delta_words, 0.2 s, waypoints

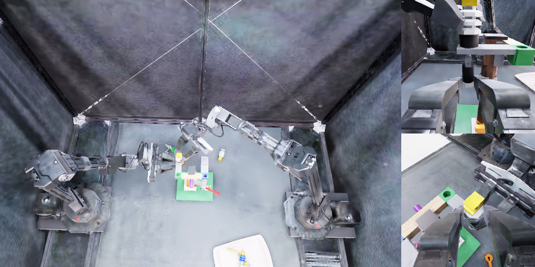R -51 988 367, -63 48 -62, -70 0 71, 23. L -64 1060 364, 100 3 -3, -2 -3 -100, 13. Camera 1256, 2 90 42, 100 -3 0

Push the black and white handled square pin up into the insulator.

R left 2 down 4 away 2 tipright 1 close 23 L up 6 cw 1 close 13
